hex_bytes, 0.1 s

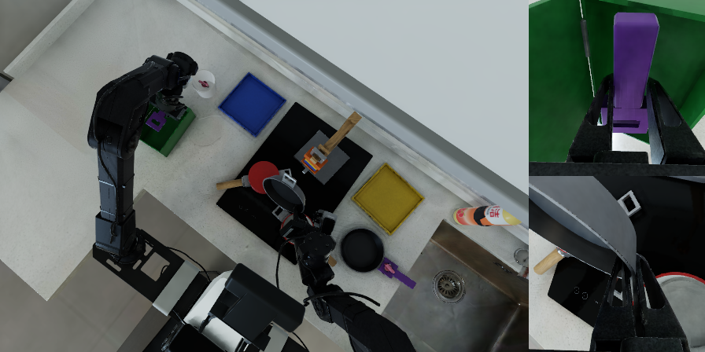R 90 774 34, -10 62 78, 85 46 -25, 4. L -301 820 336, -40 91 6, 79 38 -48, 22. Camera 900, 0 99 17, 100 0 0

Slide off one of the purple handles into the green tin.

82480381980B86E809FFF80D8018367FF809804FFF
